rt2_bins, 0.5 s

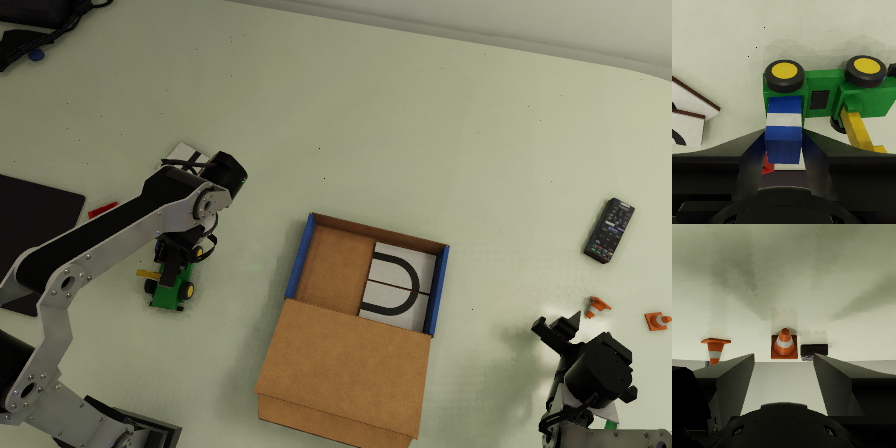R 345 -385 38, 77 -40 -50, 46 89 0, 51. L 305 328 77, -4 50 -87, -100 -7 0, 26. Camera 155 0 771, 34 9 -94, 24 -97 -1

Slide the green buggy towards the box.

0 153 116 111 128 128 128 106 129 127 117 128 127 128 219
